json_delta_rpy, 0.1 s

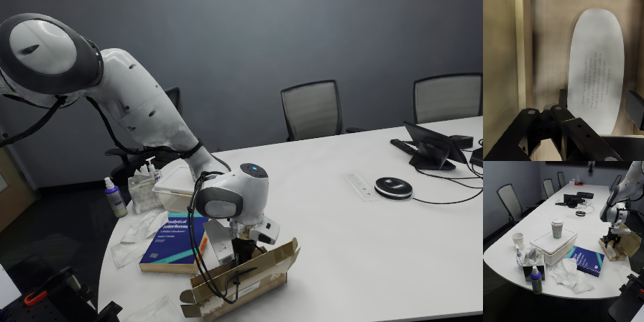R 485 -223 28, -18 14 -97, 55 84 2, 62. Camera 123 -544 644, 72 52 -46, 54 -84 -11

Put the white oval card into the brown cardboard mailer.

{"arm": {"position": {"x": -0.7, "y": -0.7, "z": 12.0}, "rotation": {"roll": -0.1, "pitch": -0.1, "yaw": 0.1}, "grip": 0.80}}
